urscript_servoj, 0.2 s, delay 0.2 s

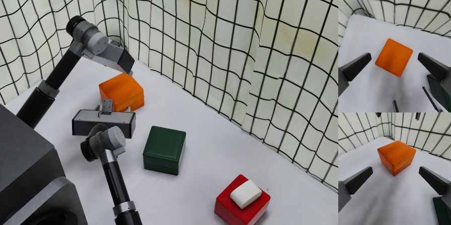R joints 123 -102 -145 -79 -5 54 30, 458 181 114, 69 49 -53, 58 -81 0, 82. L joints 58 109 97 91 -156 99 -16, 550 245 170, 45 10 -88, 21 -98 0, 81. Camera -55 -454 1092, 48 40 -78, 64 -77 0
servoj([2.1383, -1.7872, -2.5374, -1.3719, -0.0891, 0.9371, 0.5199]) # right
rq_move(1) # right
servoj([1.0127, 1.8975, 1.6963, 1.5914, -2.7266, 1.7226, -0.2842]) # left
rq_move(2) # left

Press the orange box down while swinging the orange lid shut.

servoj([2.1362, -1.7879, -2.5375, -1.3768, -0.0911, 0.9425, 0.5195]) # right
rq_move(0) # right
servoj([1.0070, 1.8997, 1.6948, 1.5940, -2.7248, 1.7307, -0.2840]) # left
rq_move(1) # left
